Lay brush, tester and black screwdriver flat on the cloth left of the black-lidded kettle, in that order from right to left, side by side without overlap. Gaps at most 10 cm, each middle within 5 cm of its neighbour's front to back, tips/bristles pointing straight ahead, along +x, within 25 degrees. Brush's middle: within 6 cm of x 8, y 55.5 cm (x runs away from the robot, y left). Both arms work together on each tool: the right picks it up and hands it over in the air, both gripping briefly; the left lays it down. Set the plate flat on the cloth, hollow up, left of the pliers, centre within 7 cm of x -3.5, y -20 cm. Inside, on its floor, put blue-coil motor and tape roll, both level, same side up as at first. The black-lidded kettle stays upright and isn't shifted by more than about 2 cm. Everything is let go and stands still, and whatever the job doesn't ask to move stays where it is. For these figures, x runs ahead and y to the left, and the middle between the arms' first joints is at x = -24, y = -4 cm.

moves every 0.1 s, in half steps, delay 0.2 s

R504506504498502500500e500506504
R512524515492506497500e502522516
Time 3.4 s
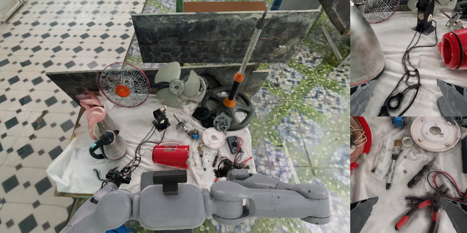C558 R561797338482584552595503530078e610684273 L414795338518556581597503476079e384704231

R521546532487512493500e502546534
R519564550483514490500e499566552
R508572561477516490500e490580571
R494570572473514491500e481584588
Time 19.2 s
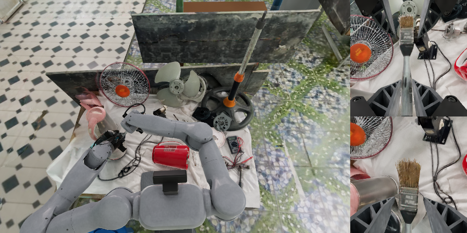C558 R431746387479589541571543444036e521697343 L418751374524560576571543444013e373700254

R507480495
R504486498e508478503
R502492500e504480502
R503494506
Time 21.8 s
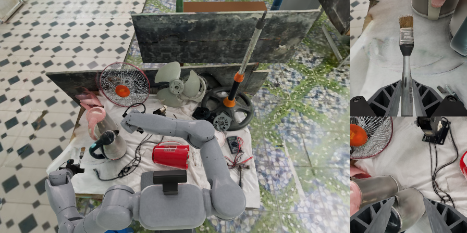C558 R432743386479589541571543444036e522693344 L336811343492583556600510500013e390734252

L520546480495496489490e513516513
L507518493e506506505
L500504498
hold
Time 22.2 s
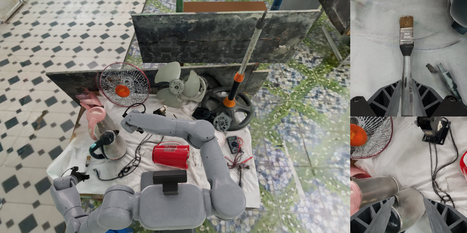C558 R432743386479589541571543444036e522693344 L340822338498585552600500503013e393739255

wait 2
R502502504e502502500
R510510515500498498500e508506501
R527524531500494496500e520510504
R544538545501492494500e530518505
R559552552499490492500e540522506
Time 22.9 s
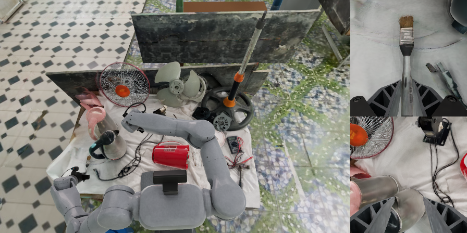C558 R435745390479589541574542447036e525695344 L340822338498585552600500503013e393739255

R572566558497488490500e546526505
R586578559495486489500e552530503
R599588555493484489500e558534500
R610596546489482489500e563536497
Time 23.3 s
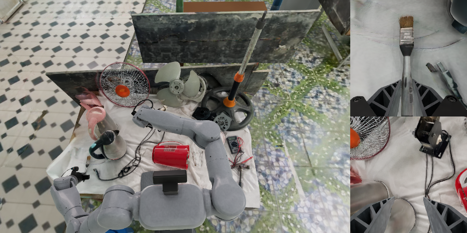C558 R446755399480590539581537455036e532698345 L340822338498585552600501503013e393739255

R619606535487480489500e565536493
R628612524485480490500e568536489
R636614506481480492500e570536485
R642612491477482492500e568534481
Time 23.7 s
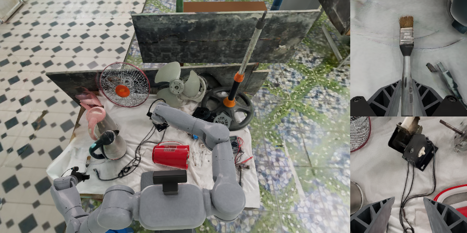C558 R468775406480594528590529467036e545705344 L340822338498585552600501503013e393739255

R641610475477482494500e567532479
R637602460474484495500e565528475
R634592448474486497500e561526474
R623580443474488499500e555522474
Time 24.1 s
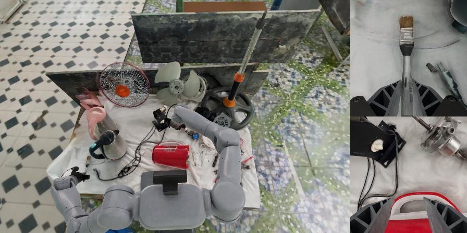C558 R497797400481598507596520479036e559711339 L340822338498585552600501503013e393739255

R613568438476488499500e549518475
R599556442478490500500e541514476
R580542448482494500500e532512479
R561530460486496501500e524508484
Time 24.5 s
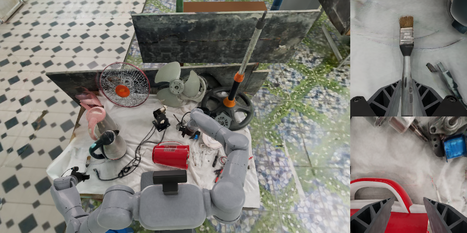C558 R515808390480598491597518484036e567714335 L340822338498585552600501503013e393739255

R537518474490498501500e513506489
R517510490e504504496
R504504496
hold
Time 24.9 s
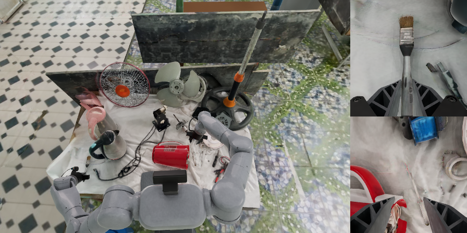C558 R523812385480597484597518484036e570715333 L340822338498585552600501503013e393739255

R500502496
R500502496
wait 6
R500510500500500500483 L500504500
R498520500500500500483 L500508500
R496528500500500500490 L500508502
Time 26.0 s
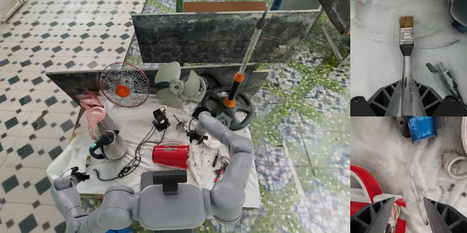C558 R523813384480597484597518484029e570716333 L340823338498585552600501503013e393739255

R494528499 L500508504
R494530497 L500510502
R494530499 L502512502
R494530497 L502512502
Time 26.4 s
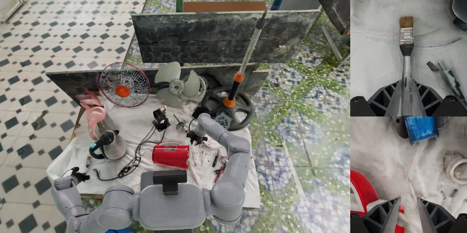C558 R523818384480597484597518484020e567718333 L340824338498585552600501503013e393739256

R494528499e479502508 L502512502
R494528497e477502508 L502512500
R498526504 L502512500
R494524503 L502512500
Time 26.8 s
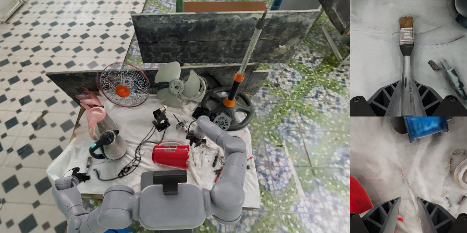C558 R522825383480596483597518484020e563721334 L340827338498585552600501503013e393740257

R492526497 L502510502
R494520497 L502508502
R494514497 L502508502
R496508498 L502506502
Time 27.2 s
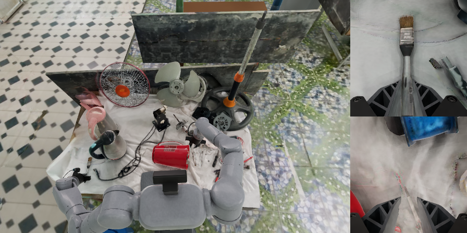C558 R521829384480597484597518484020e560722334 L340828338498585552600501503013e393740258

R496504500 L502506500
R500502502500502500489e495490508 L502506500
R498502502500500500489e495488508 L502506500
R503500506502498498495 L504506498
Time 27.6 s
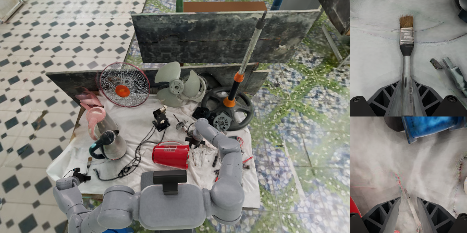C558 R520830382479596483597518483014e559723334 L340829338498585552600501503013e393740259

R509500507 L504506498
R504498504 L502506498
R500496504 L502506498
R500496504502500500491e499488506 L504506498500498498514
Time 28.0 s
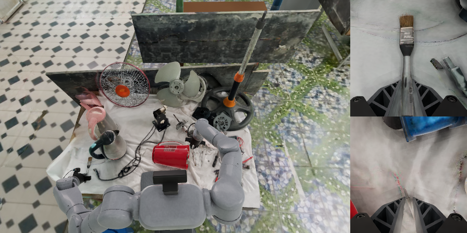C558 R521830383480597483597518484009e558722335 L339829338498585553600501503013e393740259

R500496504502500500491e499488506 L504504498500500498513
R503496506502500498495 L502504498500500498511
R499496506500500500495
R500498504500500500495
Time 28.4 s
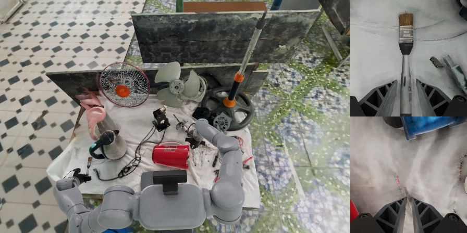C558 R521830383480597484597518484005e559721335 L340830338499585552600500503025e393740259

R497498506
R498498504
R500488504 L502492502
R500476504 L502484502
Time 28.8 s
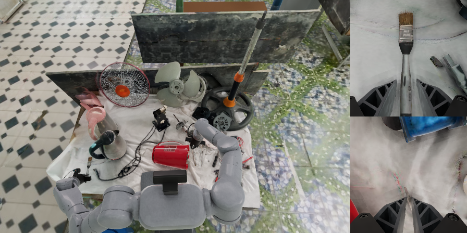C558 R521830383480597484597517484005e559721335 L340830338499585552600500503025e393740259

R505470507 L500478500
R509470507 L498476500
R515472506 L498476500500500500517
R515472506 L500476500500500500517
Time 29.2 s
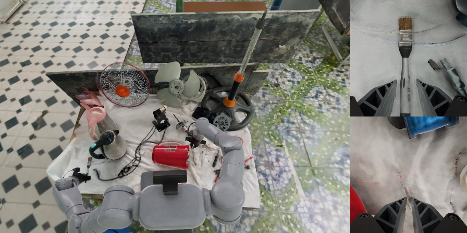C558 R522826382480597483597517484005e562718335 L340826338499585552600500503025e393740257

R517472506 L500478500500500500509
R517472506 L500478500
R515476508e516474504 L498480498
R511480507e512476503 L500484498
